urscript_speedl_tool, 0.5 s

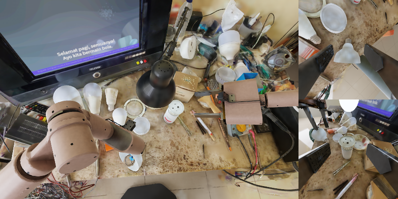R 239 516 249, -83 54 13, 14 -2 99, 77. L 13 581 120, 40 92 5, 81 -33 -48, 69. Camera 683, 10 89 45, 99 -11 0

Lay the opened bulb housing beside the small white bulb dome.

halt
